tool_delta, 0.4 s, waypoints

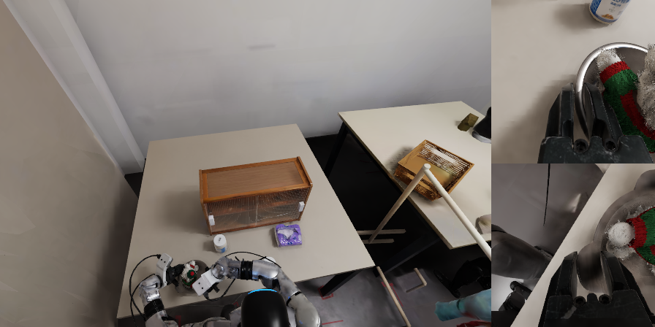R -177 1007 225, -52 81 -27, -71 -23 67, 23. L -280 1008 310, 57 55 61, 81 -23 -54, 10. Camera 1066, 0 74 68, 100 1 0

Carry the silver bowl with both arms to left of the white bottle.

R487493519500499498477 L478496511500497497490
